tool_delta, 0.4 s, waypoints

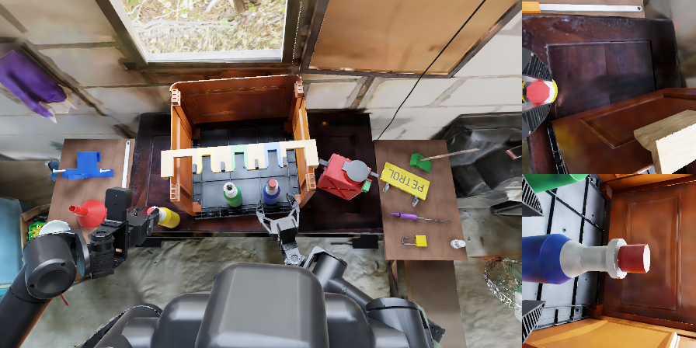R 33 934 192, -26 35 90, 96 0 27, 83. L -328 834 126, 8 87 49, 99 1 -17, 22. Camera 1049, -1 96 28, 100 1 0

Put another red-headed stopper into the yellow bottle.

R501500506500500500501 L500500500500500500513
